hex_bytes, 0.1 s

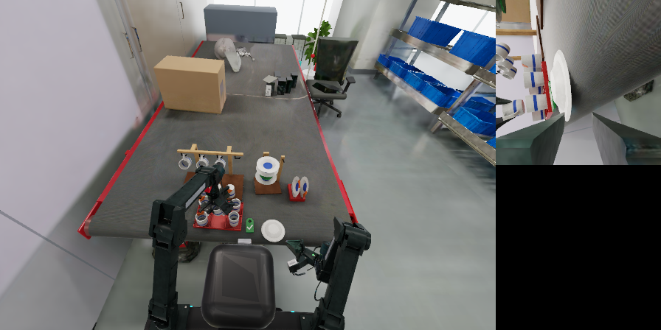R 226 926 375, -70 34 63, 25 94 -23, 30. L -115 804 493, 9 100 2, 68 -8 73, 56. Camera 930, 2 72 69, 100 -3 0

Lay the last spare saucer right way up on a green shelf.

7EE7F78247E583581FA838068507F47657B375E8B8
